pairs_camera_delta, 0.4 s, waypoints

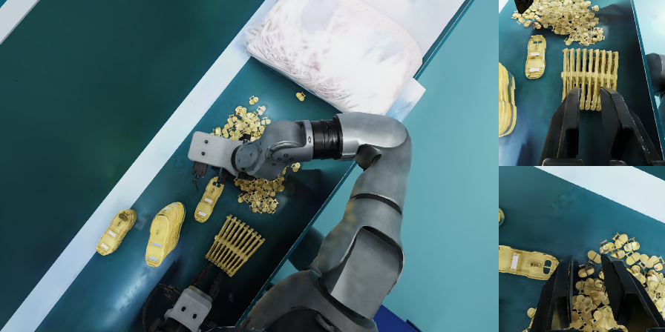R -62 -15 717, -50 -3 86, 26 -96 12, 24. L -63 195 668, 48 -64 60, 83 55 -8, 17. Camera 759, 0 -13 -99

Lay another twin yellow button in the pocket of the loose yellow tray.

R: position x=-1 y=-8 z=+13 rotation rx=-2.0 ry=+6.5 rz=+26.6 grip=-1 | L: position x=+0 y=+0 z=+0 rotation rx=+0.0 ry=+0.0 rz=-0.1 grip=+1
